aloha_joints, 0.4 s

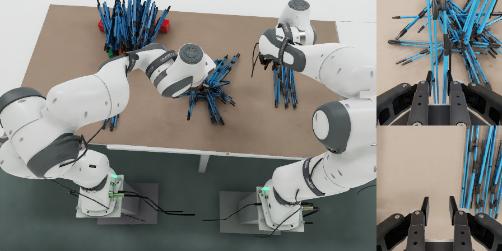R joints 6 -1 1 -126 -1 123 10, 516 -324 122, 0 0 -100, -1 -100 0, 32. L joints -11 -11 -44 -131 1 133 -48, 354 11 148, 20 -2 -98, -7 -100 1, 24. Camera -188 -4 1097, 38 2 -93, 7 -100 0
[-0.190, -0.184, -0.766, -2.293, 0.025, 2.314, -0.842, 0.27, 0.108, -0.026, 0.023, -2.194, -0.015, 2.153, 0.172, 0.36]

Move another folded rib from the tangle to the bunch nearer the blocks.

[-0.252, -0.455, -0.481, -2.614, -0.196, 2.289, -0.464, 0.00, 0.108, -0.026, 0.023, -2.194, -0.015, 2.153, 0.172, 0.37]
